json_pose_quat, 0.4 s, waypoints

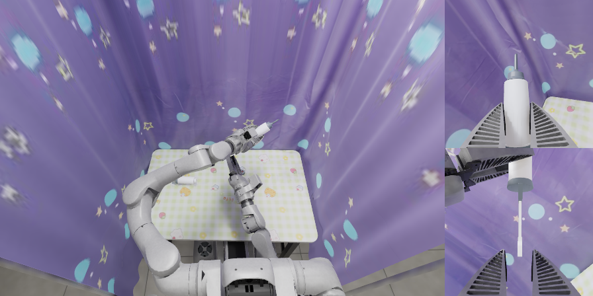R 566 17 320, 96 26 12, 24 -50 -84, 45. L 633 -119 421, 68 -62 -40, -73 -49 -48, 44. Camera -117 48 1255, 62 1 -78, -2 -100 -3
{"right": {"position": [0.566, 0.017, 0.320], "rotation": [0.442, -0.620, 0.239, -0.602], "gripper": 0.045}, "left": {"position": [0.633, -0.119, 0.421], "rotation": [0.053, 0.669, -0.500, 0.547], "gripper": 0.044}}

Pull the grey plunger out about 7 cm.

{"right": {"position": [0.605, 0.023, 0.325], "rotation": [0.439, -0.620, 0.242, -0.603], "gripper": 0.031}, "left": {"rotation": [0.053, 0.668, -0.501, 0.547], "gripper": 0.000}}
